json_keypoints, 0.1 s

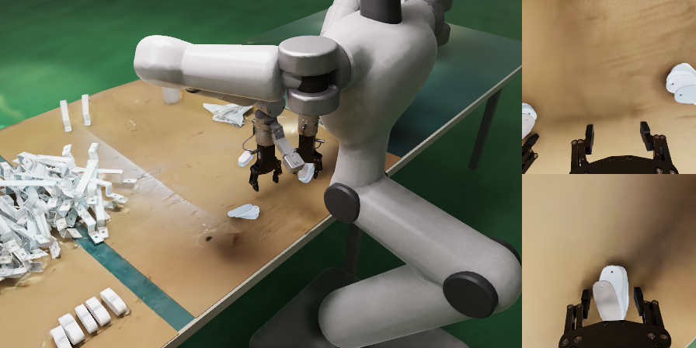R 231 -87 17, 0 0 -100, -94 -35 0, 58. L 259 59 41, 0 0 -100, 20 98 0, 62. Camera -499 892 876, 55 -59 -58, -73 -68 0
{"right": {"points": [231.3, -87.2, 137.3, 267.5, -73.0, 17.3, 194.7, -100.5, 17.3]}, "left": {"points": [259.6, 58.6, 160.9, 267.5, 98.8, 40.9, 251.4, 18.7, 40.8]}}

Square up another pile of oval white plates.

{"right": {"points": [231.2, -86.3, 134.7, 267.7, -71.9, 14.7, 194.5, -99.8, 14.7]}, "left": {"points": [259.9, 58.7, 160.6, 267.8, 99.0, 40.7, 251.7, 18.7, 40.6]}}
